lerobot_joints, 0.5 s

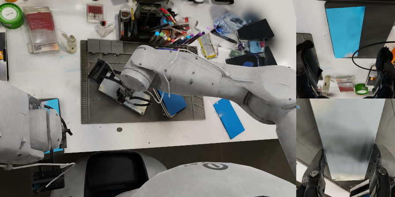R joints -12 -88 -21 -66 -8 12 65, 367 29 21, 0 1 -100, 86 -50 -1, 68. L joints -44 -59 85 -135 106 -22 -7, 210 272 124, 0 0 -100, -9 100 0, 89. Camera 154 199 856, 22 -28 -93, -6 -96 28
{"right_j1.pos": -12.1, "right_j2.pos": -88.1, "right_j3.pos": -20.5, "right_j4.pos": -66.4, "right_j5.pos": -7.7, "right_j6.pos": 11.8, "right_j7.pos": 65.0, "right_grip.pos": 57, "left_j1.pos": -43.5, "left_j2.pos": -59.2, "left_j3.pos": 85.0, "left_j4.pos": -134.9, "left_j5.pos": 105.7, "left_j6.pos": -22.0, "left_j7.pos": -7.1, "left_grip.pos": 74}

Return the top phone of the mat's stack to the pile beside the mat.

{"right_j1.pos": -12.4, "right_j2.pos": -88.5, "right_j3.pos": -20.8, "right_j4.pos": -65.7, "right_j5.pos": -7.7, "right_j6.pos": 11.4, "right_j7.pos": 64.8, "right_grip.pos": 77, "left_j1.pos": -43.5, "left_j2.pos": -59.2, "left_j3.pos": 85.0, "left_j4.pos": -134.9, "left_j5.pos": 105.7, "left_j6.pos": -22.0, "left_j7.pos": -7.1, "left_grip.pos": 75}
